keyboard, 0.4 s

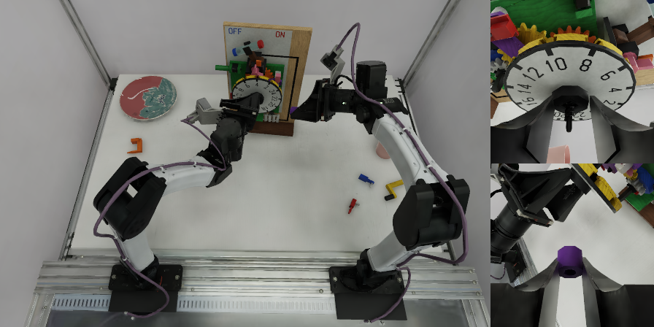R 133 681 543, -87 33 36, 49 59 64, 26. L 16 711 606, 11 0 99, 24 -97 -2, 41. Camera 962, -1 87 50, 100 1 0

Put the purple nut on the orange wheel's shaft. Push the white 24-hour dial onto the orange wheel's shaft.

R> x26 L> d1 j1 z15
